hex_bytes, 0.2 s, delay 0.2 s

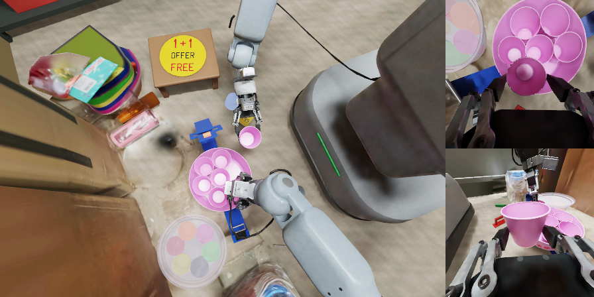R 95 768 203, 9 36 -93, -99 -3 -11, 65. L 47 801 17, -28 96 5, 13 -1 99, 78. Camera 937, 0 98 21, 100 0 0

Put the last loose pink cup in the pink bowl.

8008008008008008008737E07F787F80780380464E
